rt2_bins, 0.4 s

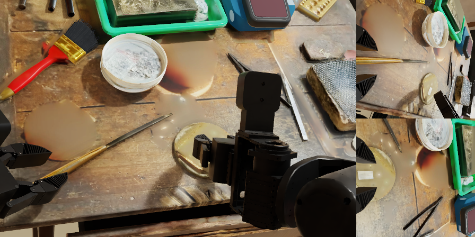R 610 -51 54, 65 20 -73, 29 -96 0, 37. L 492 176 41, 66 -51 -55, -61 -79 1, 38. Camera 129 51 730, 60 -4 -80, 21 -96 20

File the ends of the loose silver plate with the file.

0 101 120 160 128 128 128 152 106 144 160 128 128 128 153
